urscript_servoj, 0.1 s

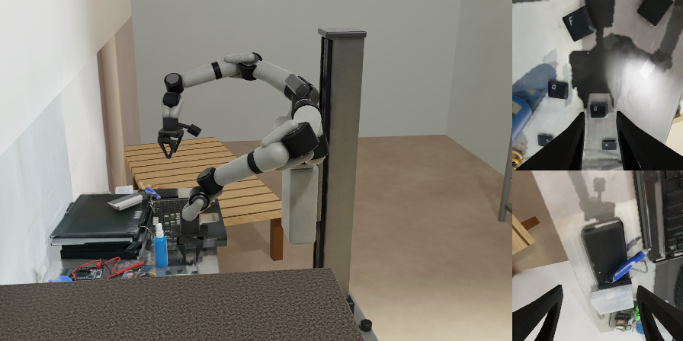R joints -110 47 -105 -70 -6 -62 -53, 450 -251 174, 3 -1 -100, 29 96 0, 67. L joints -80 71 -90 -111 6 25 -58, 410 277 22, 1 0 -100, -100 6 -1, 30. Torso joints 309. Base. Camera 453 1826 855, -14 -93 -34, -99 15 0
servoj([-1.9145, 0.8227, -1.8252, -1.2275, -0.1048, -1.0809, -0.9180]) # right
rq_move(65) # right
servoj([-1.4024, 1.2356, -1.5789, -1.9325, 0.1121, 0.4331, -1.0043]) # left
rq_move(171) # left
set_torso([0.309])
set_base([0.000, 0.000, 0.0000])

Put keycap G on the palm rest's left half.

servoj([-1.9271, 0.8546, -1.8569, -1.2273, -0.0562, -1.0755, -0.9533]) # right
rq_move(62) # right
servoj([-1.4024, 1.2356, -1.5787, -1.9325, 0.1121, 0.4340, -1.0043]) # left
rq_move(172) # left
set_base([0.000, 0.000, 0.0004])
